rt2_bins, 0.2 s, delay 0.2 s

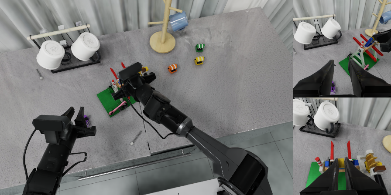R 488 5 167, 80 31 -51, 36 -93 -1, 10. L 371 176 214, 88 -24 -41, -26 -97 0, 25. Camera 141 -2 759, 39 -7 -92, -20 -98 -1

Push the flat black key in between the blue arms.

0 128 128 128 128 128 128 255 128 128 128 128 128 128 190
